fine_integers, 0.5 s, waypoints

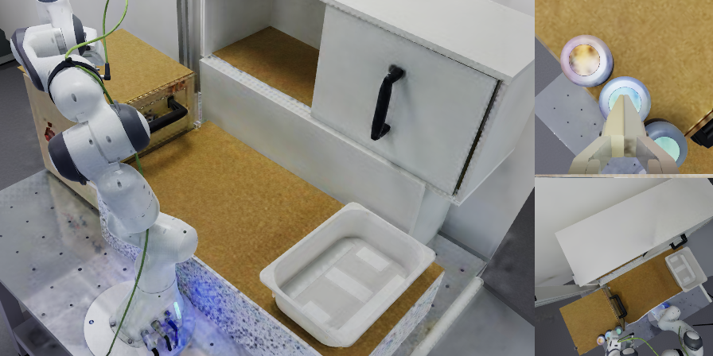R 156 532 471, 22 26 -94, 75 -67 0, 0. Camera -610 -876 1437, 58 48 -66, 68 -73 6
15590,53207,47112,-27027,-12086,-4719,0

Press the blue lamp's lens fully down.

15621,53229,45820,-27017,-12078,-4681,0
